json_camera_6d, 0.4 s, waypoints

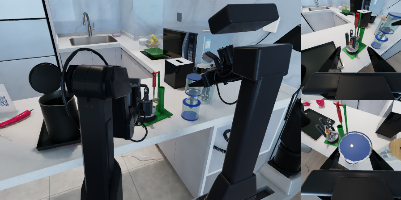R 197 -79 854, -67 14 73, 65 -37 66, 75. L -40 4 741, 16 -30 94, 99 8 -15, 80. Camera 533, 0 -87 -49
{"right": {"position": [0.197, -0.079, 0.854], "rotation": [-0.368, -0.916, -0.157, 0.647, -0.374, 0.664], "gripper": 0.075}, "left": {"position": [-0.040, 0.004, 0.741], "rotation": [0.031, -0.952, -0.304, 0.986, 0.079, -0.146], "gripper": 0.080}}

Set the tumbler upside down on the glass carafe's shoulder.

{"right": {"position": [0.196, -0.066, 0.861], "rotation": [-0.381, -0.911, -0.155, 0.644, -0.382, 0.663], "gripper": 0.062}, "left": {"position": [-0.040, 0.004, 0.741], "rotation": [0.032, -0.953, -0.302, 0.986, 0.079, -0.146], "gripper": 0.080}}
